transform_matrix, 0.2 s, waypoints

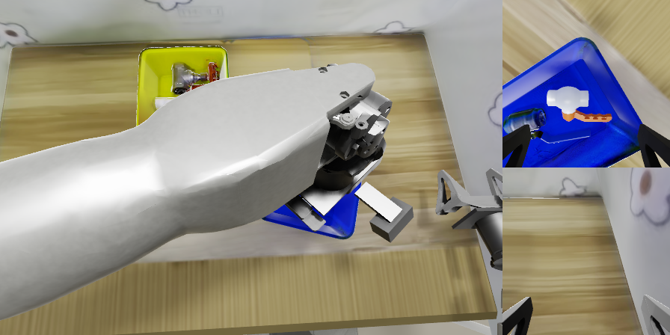R 439 -261 107, 92 -2 -39, -2 -100 1, 89. L 405 28 170, -20 -21 -96, -66 75 -2, 89. Camera 342 171 605, 24 -6 -97, -4 -100 5
right matrix: 0.390 -0.016 0.921 0.439 0.005 -1.000 -0.019 -0.261 0.921 0.012 -0.390 0.107; gripper: 0.089
left matrix: -0.726 -0.657 -0.204 0.405 -0.624 0.754 -0.208 0.028 0.291 -0.023 -0.957 0.170; gripper: 0.089

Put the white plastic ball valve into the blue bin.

done
